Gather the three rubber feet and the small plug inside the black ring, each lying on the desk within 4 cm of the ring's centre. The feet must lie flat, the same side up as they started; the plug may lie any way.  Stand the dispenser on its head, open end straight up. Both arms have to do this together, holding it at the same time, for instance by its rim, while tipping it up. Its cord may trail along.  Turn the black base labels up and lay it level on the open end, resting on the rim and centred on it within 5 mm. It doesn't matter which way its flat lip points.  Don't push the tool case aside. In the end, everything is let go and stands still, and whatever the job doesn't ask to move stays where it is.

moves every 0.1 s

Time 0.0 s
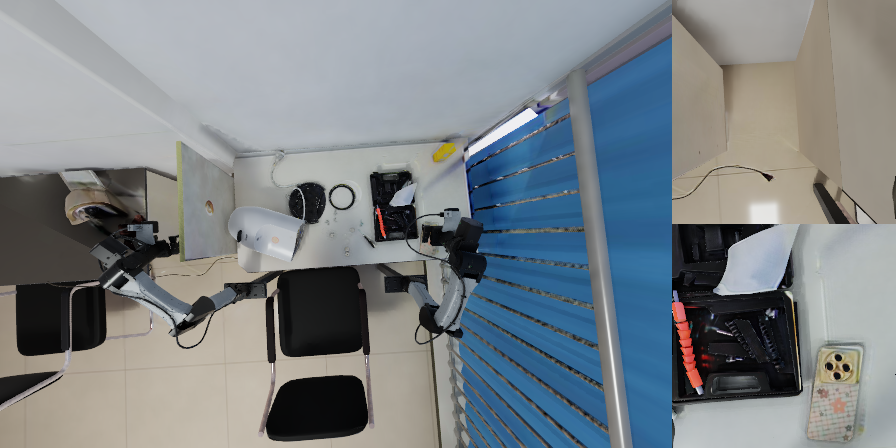C587 R596723262499589546600501502098 L342722253499587549600499504098

R495504500500499500460
R490508500500497500460
R480516500499494500460
R473519500501492499479
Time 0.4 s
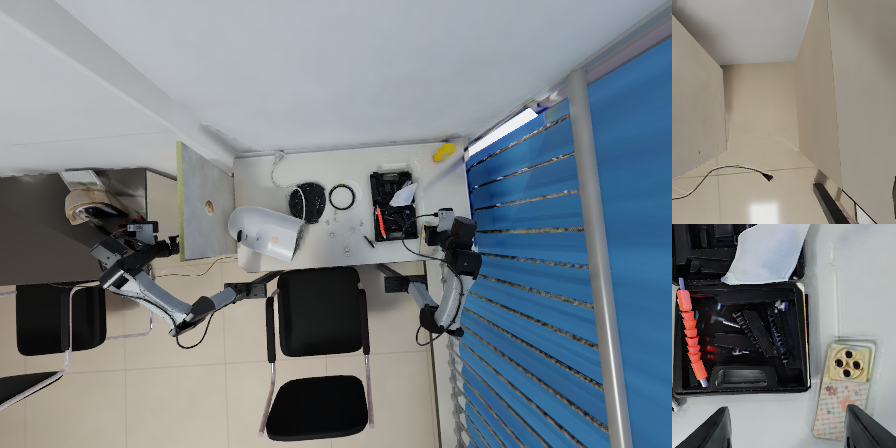C587 R591728261496590543600501507044 L342722253499587549600499504098

R468521501502492499489
R468522502503492499500
R470521505504493499500
R471522506504494500500
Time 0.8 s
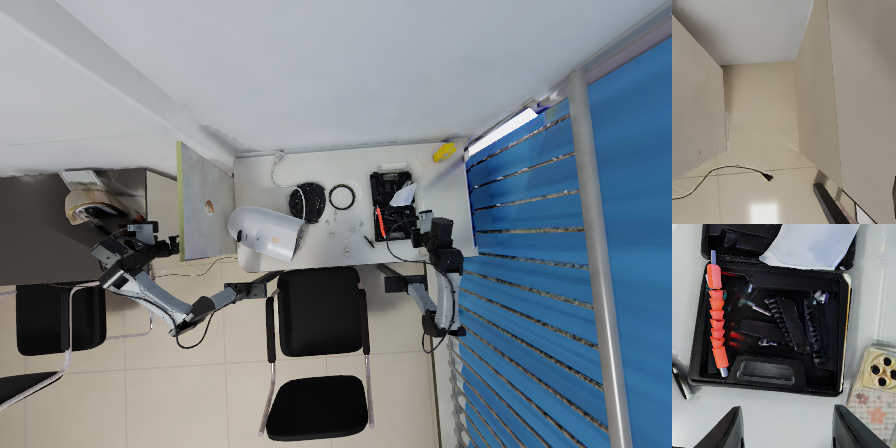C587 R580738260491591539598501520039 L342722253499587549600499504098

R471522506504494500500
R469522506504493500500
R479513507504496500500
R478513507505496501500
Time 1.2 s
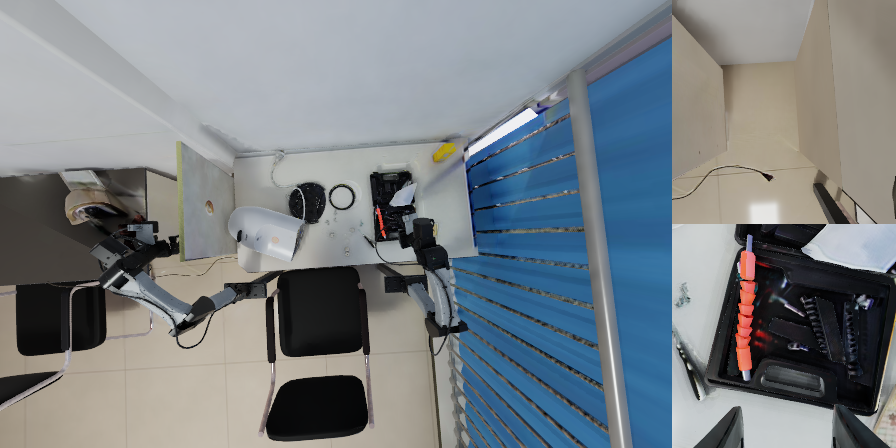C587 R571746260488592538596501529039 L342722253499587549600499504098

R476515506505495501500
R469523503503493500500
R476514504503495501500
R476513507504496501500
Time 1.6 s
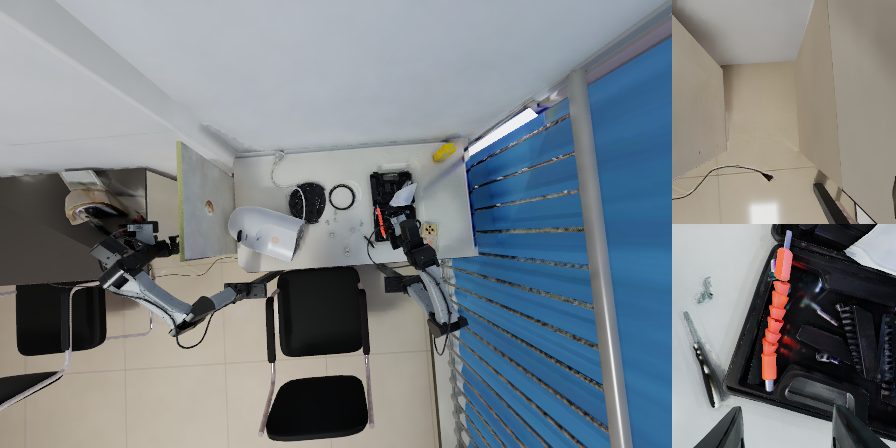C587 R562753259485592537593501537039 L342722253499587549600499504098

R473517508503495501500
R467526506501493500500
R475519506501495500500
R475517508502495500500
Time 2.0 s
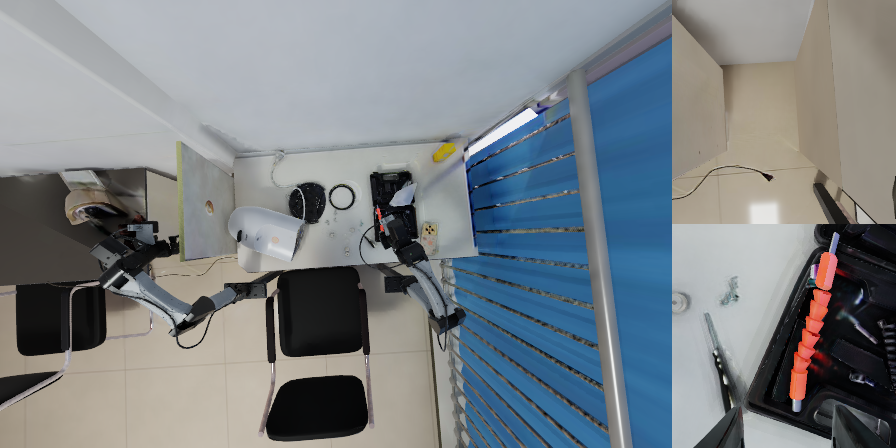C587 R554761259482592534589501545039 L342722253499587549600499504098

R471517509502494500500
R464523507501492500500
R474519506501494500500
R474518507501495500500
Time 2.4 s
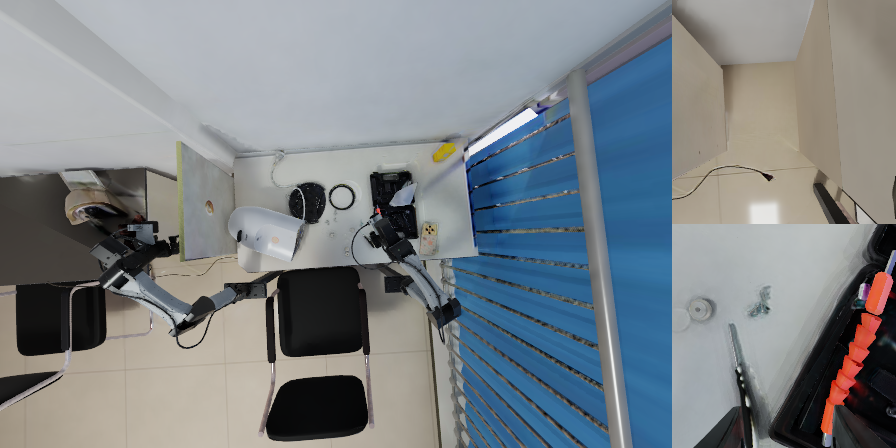C587 R545767260480593532585500553039 L342722253499587549600499504098

R471518508502494500500
R463523507501491500500
R472517506501494500500
R473517505501494501500
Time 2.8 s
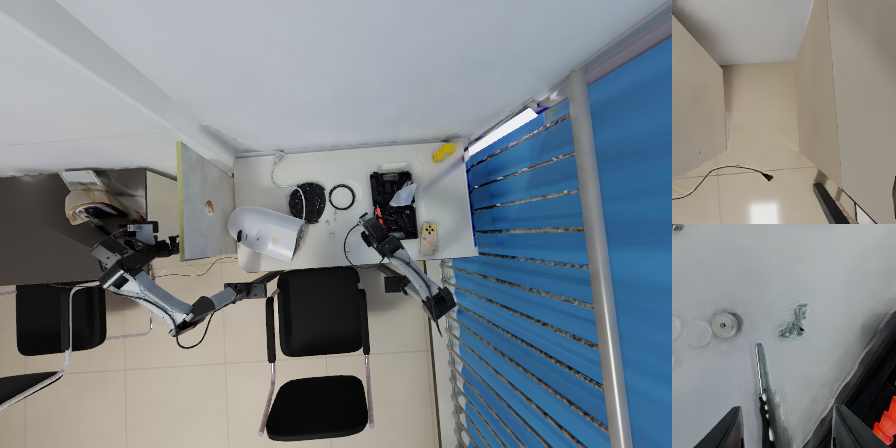C587 R536774260479593528580500560039 L342722253499587549600499504098

R472518505502494501500
R468522503501493500500
R474518502501494500500
R479515503501495501500
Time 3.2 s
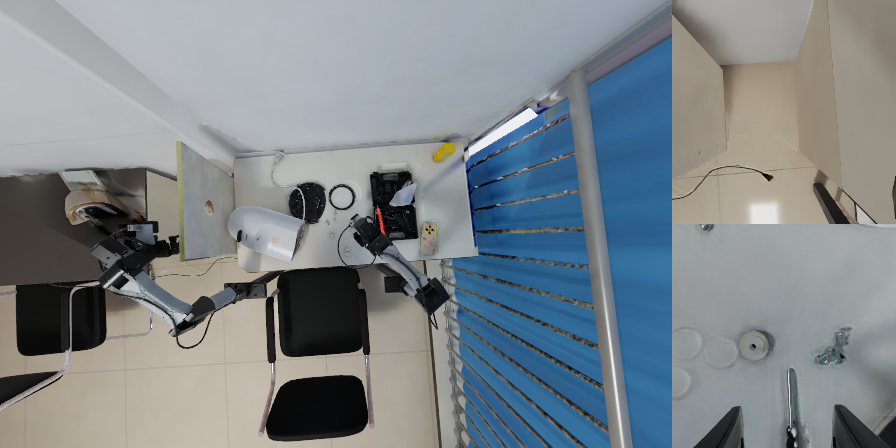C587 R528782260478594526576500565039 L342722253499587549600499504098

R482511504502496501500
R483512503502496501500
R485512501501496500500
R488509501501497501500
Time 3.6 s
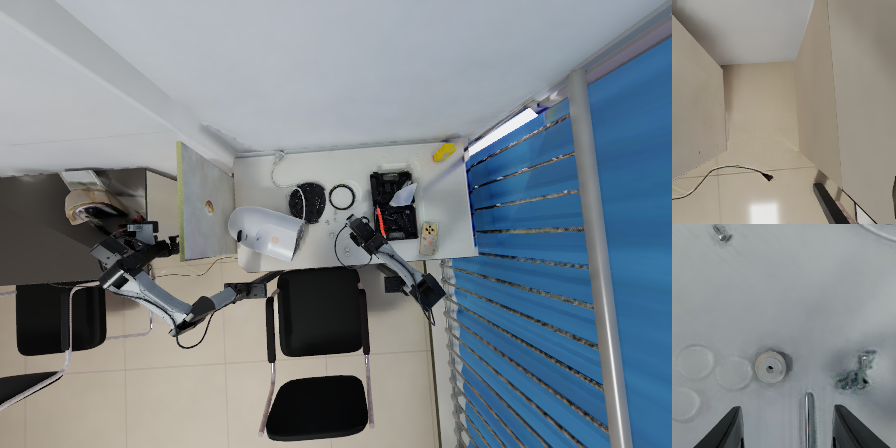C587 R524785260477594525574500568039 L342722253499587549600499504098

R491507501
R492507500
R493509499500498500500
R494512498
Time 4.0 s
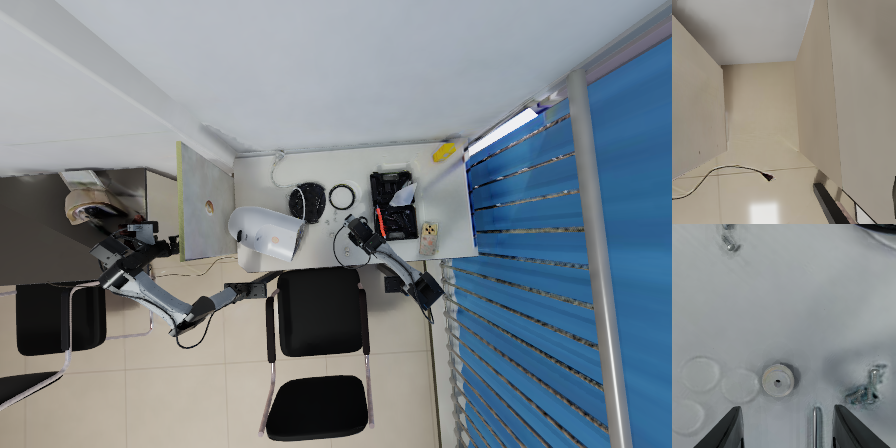C587 R522786261475593526573500569039 L342722253499587549600499504098

R495513498
R496510498
R497507499
R497504499
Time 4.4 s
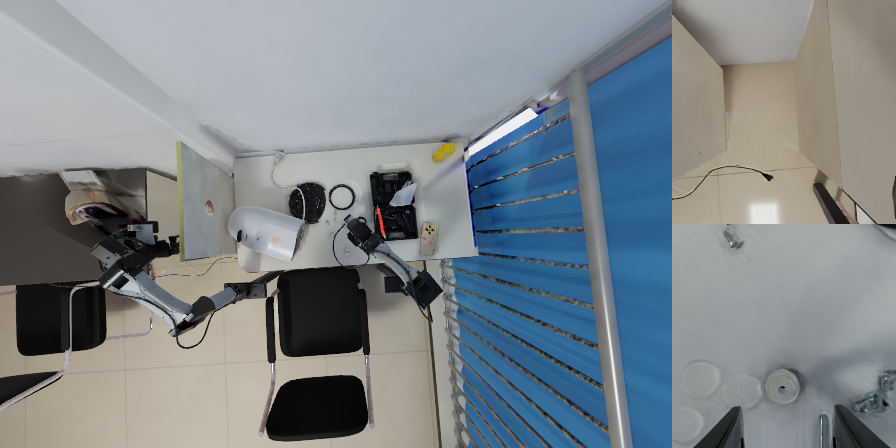C587 R521788261475593526572500569039 L342722253499587549600499504098

R498504499
R499504498
R499505498
R499505498
R499504498
R499504498
R499504498
R499504498
R499504498
R499504498
R499503499
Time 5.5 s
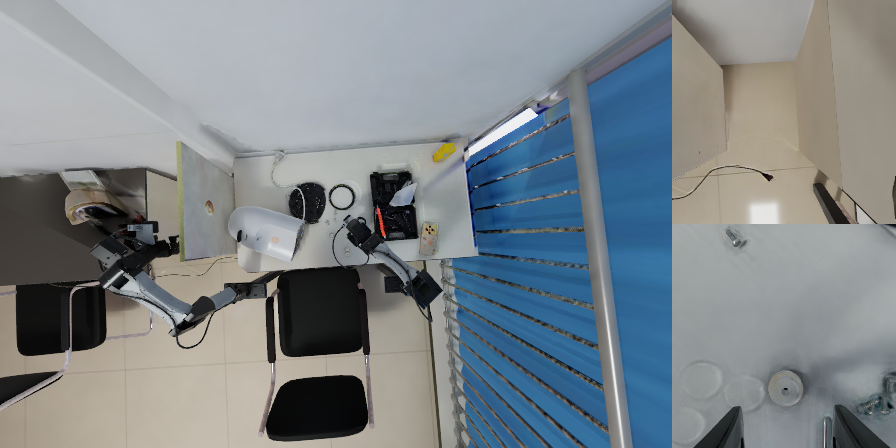C587 R521789260475594525572500570039 L342722253499587549600499504098

hold
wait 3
R500503500
R500506500
R500509500
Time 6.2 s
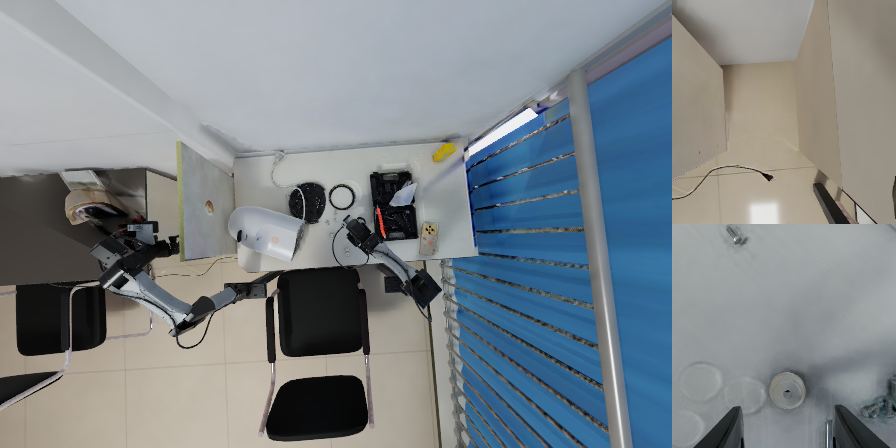C587 R521790260476594525572500570039 L342722253499587549600499504098

R500510500
R499509500
R499508501
R499508501
